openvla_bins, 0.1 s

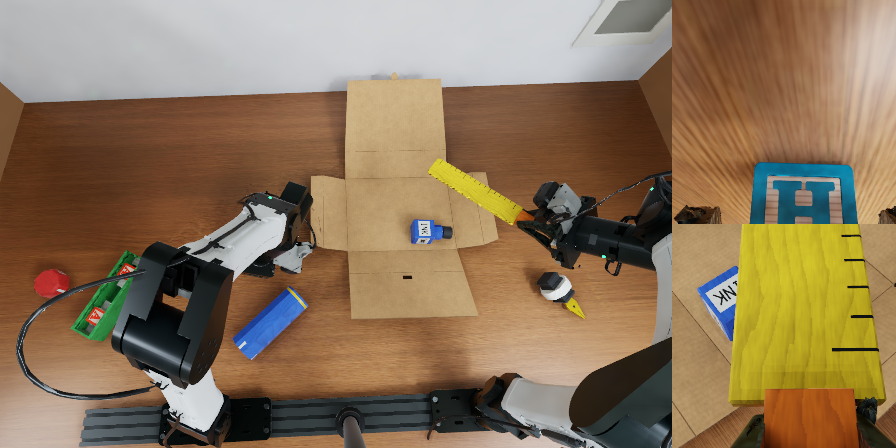R 327 -5 651, -61 -23 76, 62 -73 28, 20. L -190 72 804, -51 28 81, -6 93 -36, 51. Camera 797, -1 -37 -93

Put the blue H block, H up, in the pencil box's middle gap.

128 128 128 128 128 128 40 130 128 128 128 129 128 132
